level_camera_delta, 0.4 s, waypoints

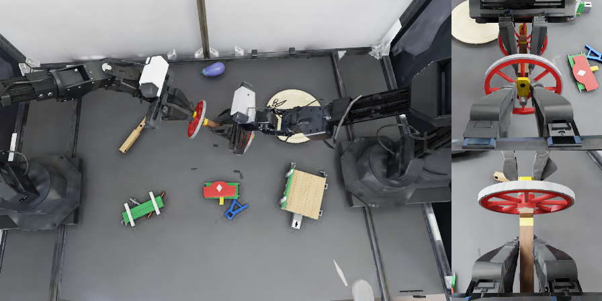R -37 685 289, -86 48 17, 20 0 98, 14. L -89 636 300, 81 57 -16, -19 -1 -98, 15. Camera 810, -1 95 31, 100 1 0

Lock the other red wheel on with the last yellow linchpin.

R500500500500500500486 L500500500500500499516
